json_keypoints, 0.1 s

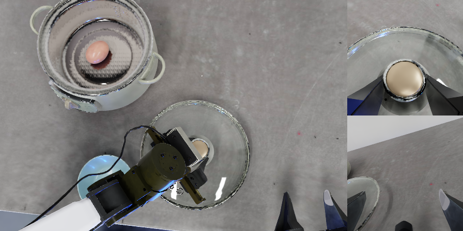R 236 -259 120, 95 20 -24, 11 -93 -34, 88. L 303 -44 88, 47 -53 -70, -75 -66 -1, 45. Camera 217 -10 782, 22 3 -98, 12 -99 0
{"right": {"points": [122.0, -283.0, 148.9, 229.8, -208.3, 138.3, 241.8, -309.3, 101.3]}, "left": {"points": [246.5, 19.8, 171.9, 278.9, -65.7, 87.6, 328.1, -22.7, 88.2]}}

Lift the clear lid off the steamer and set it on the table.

{"right": {"points": [122.0, -283.0, 148.9, 229.9, -208.3, 138.3, 241.8, -309.3, 101.2]}, "left": {"points": [250.4, 14.7, 149.8, 303.0, -60.3, 71.6, 318.1, -47.1, 71.7]}}
